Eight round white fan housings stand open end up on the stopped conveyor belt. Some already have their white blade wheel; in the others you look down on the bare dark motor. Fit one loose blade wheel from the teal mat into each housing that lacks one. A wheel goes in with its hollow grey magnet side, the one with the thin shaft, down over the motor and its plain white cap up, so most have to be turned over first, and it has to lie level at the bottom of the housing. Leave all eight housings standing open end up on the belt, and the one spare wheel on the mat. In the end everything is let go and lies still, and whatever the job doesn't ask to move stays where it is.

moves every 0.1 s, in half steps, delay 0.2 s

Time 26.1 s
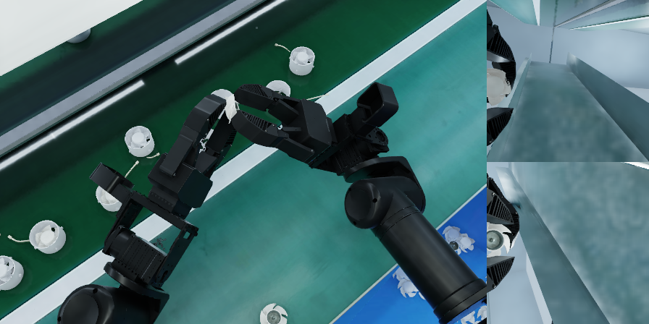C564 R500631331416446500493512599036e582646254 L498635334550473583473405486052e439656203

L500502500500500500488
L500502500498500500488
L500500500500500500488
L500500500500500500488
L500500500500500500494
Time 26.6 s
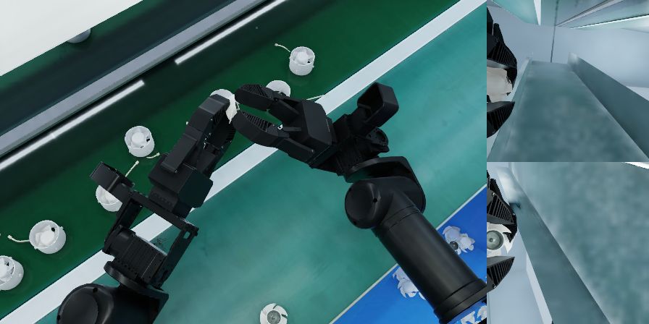C564 R500632331416446500493512599036e582646254 L499634334550473582473405485039e437656204

R500500500500500500525 L500500500500500500494
R502498500500500500525 L500502500500500500494
R518500492500500500519 L481512502500500500504
R534502485500500500508 L464520504
R541526458496504481500 L461532509502502525500
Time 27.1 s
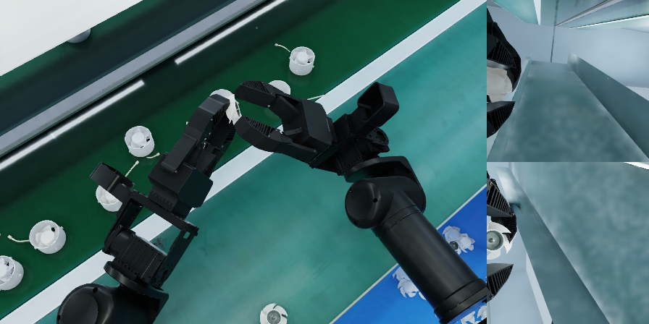C564 R501631331416446500493511599056e584646252 L498634334550473582472405485039e436656204

R538544433497508462500e631496430 L469536511505506550500
R534556409498508454500 L473534518506510561500
R519558400497506452500 L477534521508510561500
R514560398497506452500 L482536525510510564500
R511560400497508452500 L491540522508512563500
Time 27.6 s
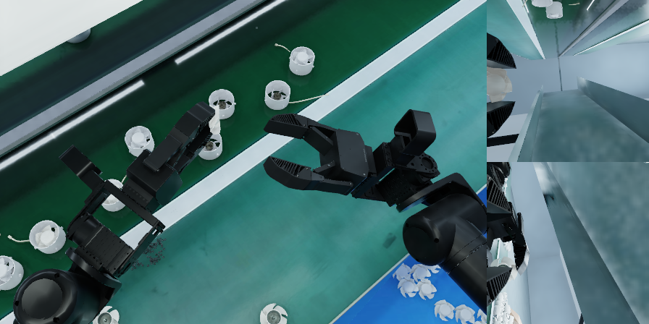C564 R510640318405471508504514599060e608643240 L491643337561490578506402483039e424650208

R509562401497508452500 L493538523508512563500
R507562401497506452500e571436451 L494540525508510563500
R504562402497508452500e557438460 L496538526508510561500
R506558405497508452500 L498538524506512561500
R504560406497508452500 L498538524508512563500
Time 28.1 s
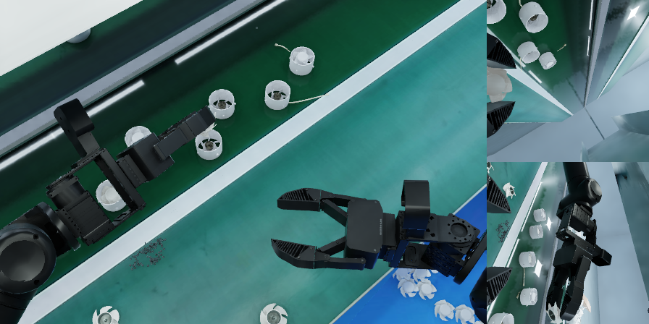C564 R514658294403517517519511598060e632628226 L489655342565523573558423473039e414641221

R501560408496508454500 L500536525508510563500e510480556
R499556416495506460500 L503538521508510561500e518484556
R498550430496504464500 L507534522509512560500
R496536456500504475500 L504534517506510555500
R493520476501502486500 L505528515505510548500
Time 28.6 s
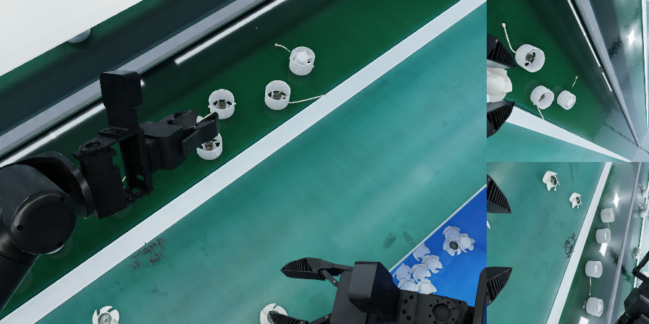C564 R516675273421557524531503595060e638620223 L488666348549553570587469463039e414635235

R496512489499500494500 L504522507502506533500
R497500497 L503512505503504521500
L500508502502502511500
hold
hold
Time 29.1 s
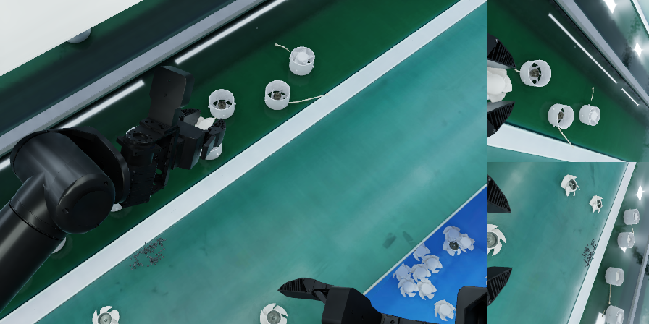C564 R515679269427564525532500595060e635625223 L489673351533564569590500457039e418631244

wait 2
R493518503500500500494 L502518500
R489538504500500500494 L501538502
R489546502498500500495 L502546500
R492542500 L502546499
R496530501 L502534499
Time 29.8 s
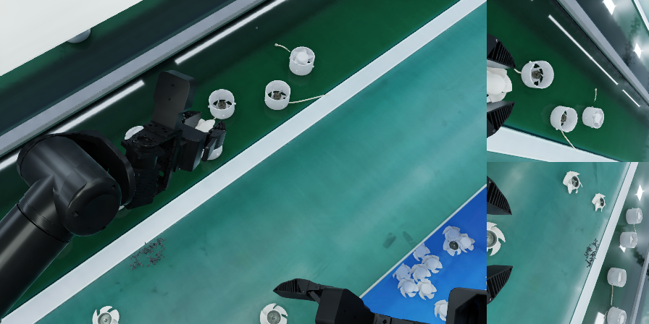C564 R514684269427564525532500595056e634627223 L489677351533564570590501457039e419632244

R498524500 L501526496
R500514500 L500514498
R500508498 L502508500
R500504498500500500494 L502504500500500500519
R500504498500500500494 L500502500500500500519
